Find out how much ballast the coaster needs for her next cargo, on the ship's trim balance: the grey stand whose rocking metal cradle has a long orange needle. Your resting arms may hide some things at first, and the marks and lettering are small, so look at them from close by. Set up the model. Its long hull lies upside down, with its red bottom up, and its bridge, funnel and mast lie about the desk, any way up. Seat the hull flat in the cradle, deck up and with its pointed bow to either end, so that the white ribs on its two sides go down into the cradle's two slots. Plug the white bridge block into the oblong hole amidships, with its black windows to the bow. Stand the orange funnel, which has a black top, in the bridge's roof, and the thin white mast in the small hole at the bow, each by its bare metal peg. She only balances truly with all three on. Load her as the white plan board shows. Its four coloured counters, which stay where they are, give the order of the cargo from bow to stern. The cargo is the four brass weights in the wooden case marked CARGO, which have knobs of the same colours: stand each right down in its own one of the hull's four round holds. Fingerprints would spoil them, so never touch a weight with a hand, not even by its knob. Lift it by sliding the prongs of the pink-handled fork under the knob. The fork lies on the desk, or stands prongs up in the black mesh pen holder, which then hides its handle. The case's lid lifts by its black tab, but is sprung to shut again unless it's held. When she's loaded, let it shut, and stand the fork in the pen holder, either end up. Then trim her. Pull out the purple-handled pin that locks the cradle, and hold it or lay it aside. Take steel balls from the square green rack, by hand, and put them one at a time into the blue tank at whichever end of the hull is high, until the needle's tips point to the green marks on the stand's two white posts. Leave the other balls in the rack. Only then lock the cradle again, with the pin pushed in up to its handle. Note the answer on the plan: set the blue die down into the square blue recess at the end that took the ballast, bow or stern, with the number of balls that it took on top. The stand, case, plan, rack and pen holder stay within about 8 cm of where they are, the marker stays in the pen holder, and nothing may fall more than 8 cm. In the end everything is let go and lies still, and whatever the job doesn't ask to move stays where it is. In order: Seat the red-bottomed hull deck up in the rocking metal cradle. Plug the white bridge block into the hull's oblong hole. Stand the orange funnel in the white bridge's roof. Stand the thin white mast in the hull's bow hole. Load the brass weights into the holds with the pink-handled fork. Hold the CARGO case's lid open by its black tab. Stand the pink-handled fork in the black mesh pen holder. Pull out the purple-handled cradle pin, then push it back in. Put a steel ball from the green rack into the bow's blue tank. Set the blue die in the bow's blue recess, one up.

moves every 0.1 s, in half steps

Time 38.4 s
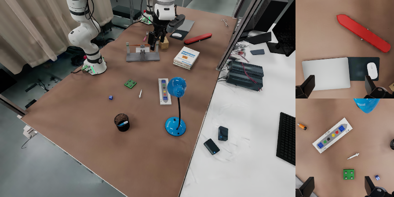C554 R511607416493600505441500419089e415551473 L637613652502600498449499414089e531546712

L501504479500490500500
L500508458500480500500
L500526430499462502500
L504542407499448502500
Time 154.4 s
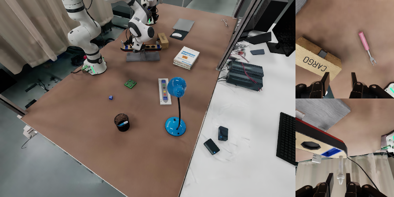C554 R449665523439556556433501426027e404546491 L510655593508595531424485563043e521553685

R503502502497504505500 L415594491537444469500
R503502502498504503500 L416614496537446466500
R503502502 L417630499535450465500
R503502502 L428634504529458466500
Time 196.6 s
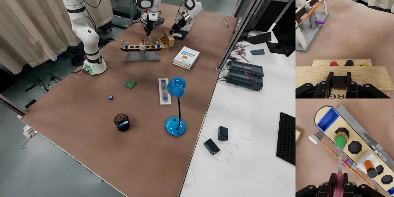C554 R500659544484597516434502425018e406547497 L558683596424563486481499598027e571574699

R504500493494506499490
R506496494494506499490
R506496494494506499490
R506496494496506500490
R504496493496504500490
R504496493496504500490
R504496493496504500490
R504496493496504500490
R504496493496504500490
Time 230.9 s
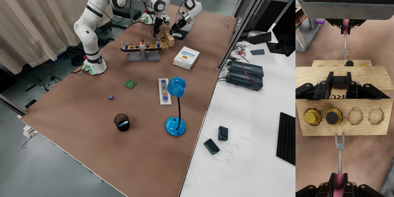C554 R516688590474596492522498403018e442582530 L557683596423563486482499598027e571574699

R507494523508504502490
R504488521505504503490
R500484519505504503490
R500482516505502503490
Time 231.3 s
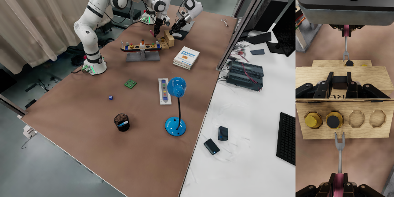C554 R517689591474596492521498402018e443583531 L557683596423563486482499598027e571574699

R498482515505502503490
R496482514505502503490
R495482513505502503490
R495482513505502503490
R496482511505502503490
R496482511505500503490
R496482511505500503490
R496484511505500503490
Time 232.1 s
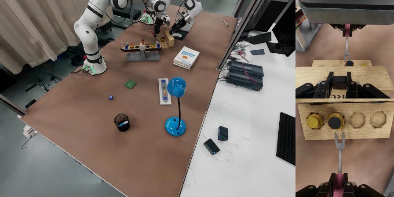C554 R518688592474596493521498402018e443584531 L557683596423563486482499598027e571574699

R495484509505500503490
R495486509504500505490
R494486506
R494486506
R494486506
R494486506
R494486506
R494486506
R494488506
R493488503
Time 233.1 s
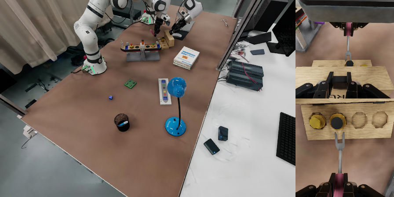C554 R518687593473596494520500402018e443584531 L557683596423563486482499598027e571574699

R495492501
R494494499
R494494499
R494494499
R494494499
R494494499
R494494499
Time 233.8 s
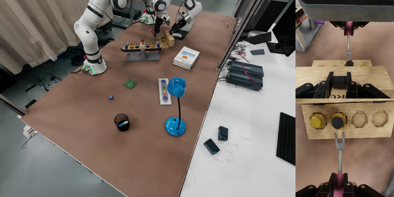C554 R517687593473596495520500402018e443584531 L557683596423563486482499598027e571574699

R496496500
R498496499
hold
hold
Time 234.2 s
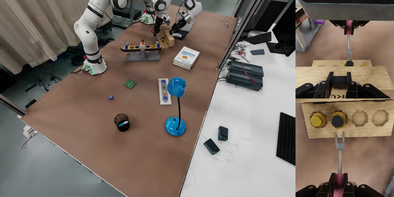C554 R517686593472596495520500402018e443584531 L557683596423563486482499598027e571574699

hold
hold
R506500501
R514500504
R524502507
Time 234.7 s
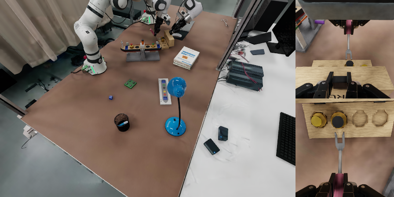C554 R517686593472596495521501402018e443584531 L557683596423563486482499598027e571574699

R530504508
R534506509
R536506510
R536506510
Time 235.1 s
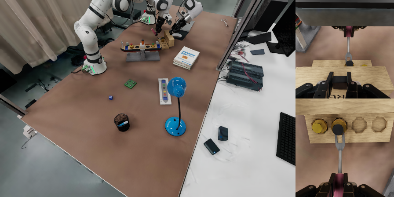C554 R521686594472596495521501402018e446589531 L557683596423563486482499598027e571574699

R538506511
R533506511
R529506510
R521506508
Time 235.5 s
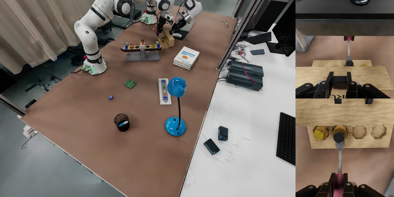C554 R524686594471596495521501402018e448593532 L557683596423563486482499598027e571574699

R516504505
R510504503
R508502502
R505502503
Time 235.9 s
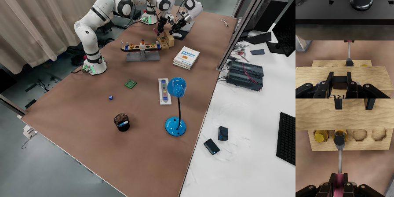C554 R526686595471596495521501402018e449596533 L557683596423563486482499598027e571574699

R505502503
R503502502
R503504502
R503504502
R503504502
R503502502
R503502502
R503502502
R503502502
R503492502
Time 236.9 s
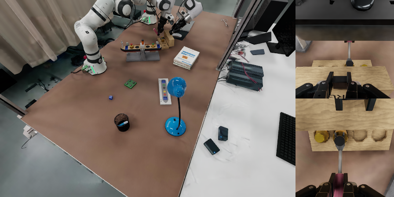C554 R526686595471596495521501402018e449596533 L557683596423563486482499598027e571574699

R502484501500500496490
R502472501500500493490e488470497
R500462500501500491490
R498442496500502493490
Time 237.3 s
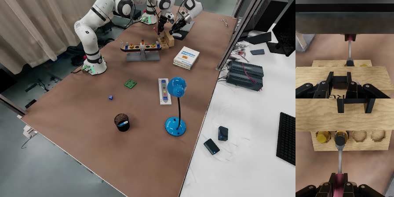C554 R527683596472596496521502402018e448595532 L557683596423563486482499598027e571574699

R495424492500504493490
R486394480499512495490
R476370470498522496490
R464350451497538498490
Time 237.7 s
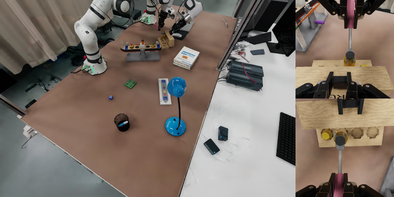C554 R527671595475597498516502401018e446588530 L557683596423563486482499598027e571574699

R452340439497550498490
R443348424496562500490
R435360414497570501490
R428384410496574502490
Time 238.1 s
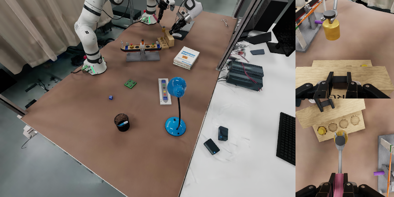C554 R523649587475597504489502401018e438573523 L557683596423563486482499598027e571574699

R424404408497578501490
R424426408497580501490
R427442412499580497490
R429460416499580497490
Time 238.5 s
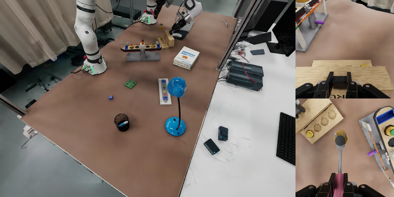C554 R516636576477597511455499411018e426559513 L557683596423563486482499598027e571574699

R429470416502582497490
R431484417502582497490
R431494417502582497490
R428512418502582497490
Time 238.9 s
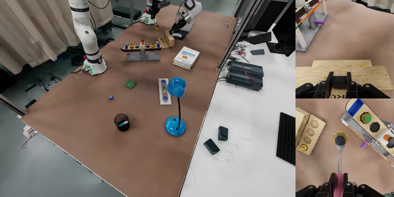C554 R510633565482597518425498433018e413550504 L557683596423563486482499598027e571574699

R428524418503582495490
R430548419503580495490
R430566419503576495490
R437580430503564495490
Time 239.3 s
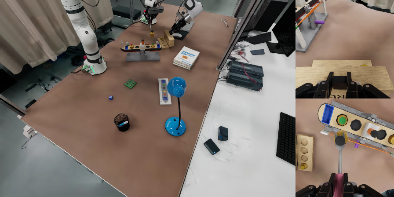C554 R503639554490597522407499464018e401546495 L557683596423563486482499598027e571574699

R446584442503552495490
R461576460503536495490
R471566474503524495490
R481550484503516495490
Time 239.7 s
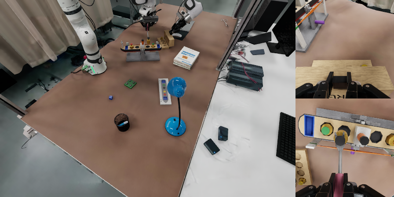C554 R498650549493597523403499478018e396545492 L557683596423563486482499598027e571574699

R490538489503512495490
R493520491502510497490
R497510493502510497490
R499506495502510497490
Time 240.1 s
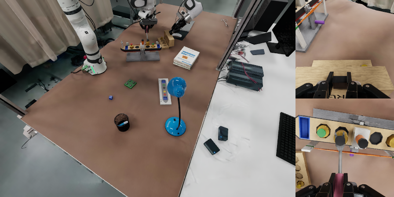C554 R497654548494597524402499479018e396545492 L557683596423563486482499598027e571574699

R499504495502510497490
R499504495502508497490
R499504495502508497490
R499504495502508497490
R499504495502508497490
R499504495502508497490
R499504495502508497490
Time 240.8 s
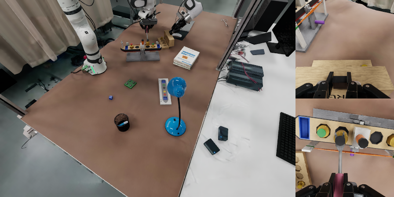C554 R497654548494597524402499481018e396545492 L557683596423563486482499598027e571574699

R497504493500506496490
R496500495502504497490
R495498497
R494494499
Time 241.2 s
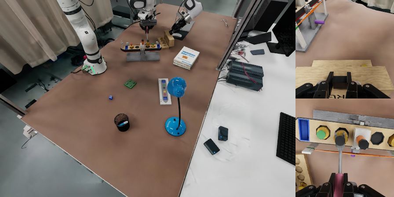C554 R497655548496597524402500482018e396545492 L557683596423563486482499598027e571574699

R496494500
R496494500
R496496500
R496496500
R497496501
R498502499
R500510500
R500516500
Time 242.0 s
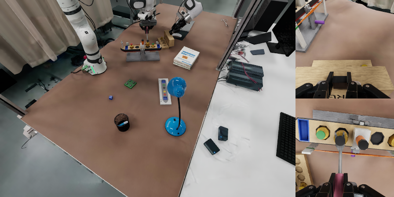C554 R497656548496597525401500483018e396544492 L557683596423563486482499598027e571574699

R500520500
R502520501
R503522502
R503522502503498499490
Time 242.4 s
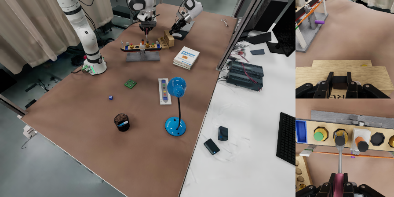C554 R497658547496597525401500484018e396545492 L557683596423563486482499598027e571574699

R503524502
R503524499504496500490
R503524499506496501490
R503520499504496500490
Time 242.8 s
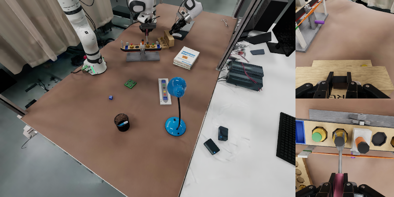C554 R497660548496596527401500485018e397545492 L557683596423563486482499598027e571574699

R503516499503494499490
R500514500501494498490
R498512499500494500490
R498512499
R498512499
R498512499
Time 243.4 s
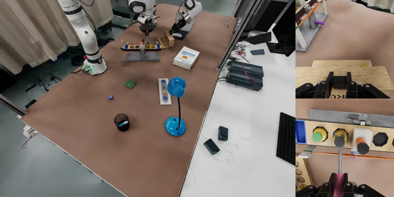C554 R497661547496596528401501485018e397545492 L557683596423563486482499598027e571574699

R498512499
R500510500
R499508502
R501504503
